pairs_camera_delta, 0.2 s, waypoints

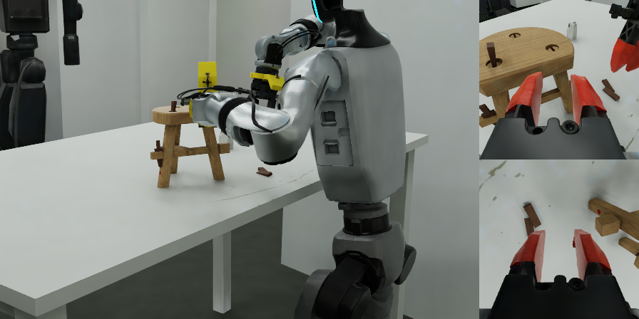R 38 -68 1357, -17 98 10, -93 -12 -34, 26. L -64 -96 1260, -7 -5 100, 100 -1 7, 25. Camera 352, 1 -97 -23

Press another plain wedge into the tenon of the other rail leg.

R: position x=+24 y=+39 z=+20 rotation rx=+7.1 ry=-12.6 rz=-9.5 grip=+1 | L: position x=+0 y=+0 z=+0 rotation rx=+0.1 ry=+0.0 rz=-0.1
